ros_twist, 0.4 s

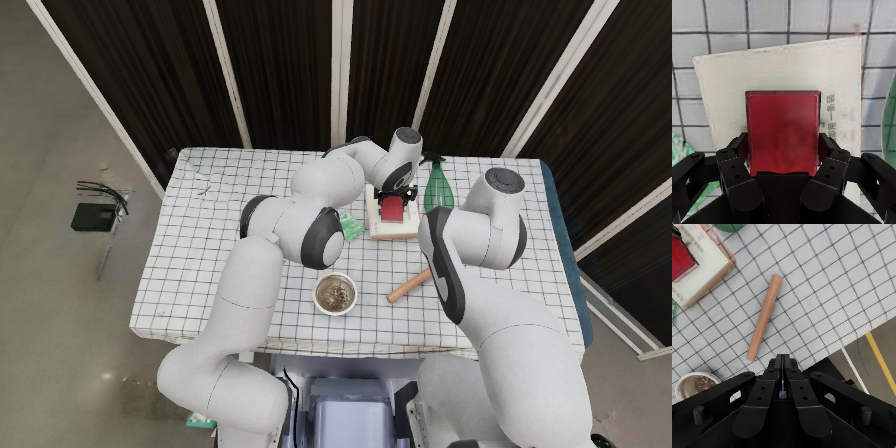R 323 -254 273, 0 -1 -100, -57 -82 1, 1. L 620 -145 57, 0 -1 -100, -4 -100 1, 68. Camera -86 44 1150, 49 0 -87, 2 -100 1

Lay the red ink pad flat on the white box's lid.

right_twist: {linear: {x: 0.000, y: 0.000, z: 0.000}, angular: {x: 0.00, y: 0.00, z: 0.00}}
right_gripper: {position: 0.000}
left_twist: {linear: {x: 0.000, y: 0.000, z: 0.000}, angular: {x: -0.01, y: 0.00, z: -0.01}}
left_gripper: {position: 0.085}
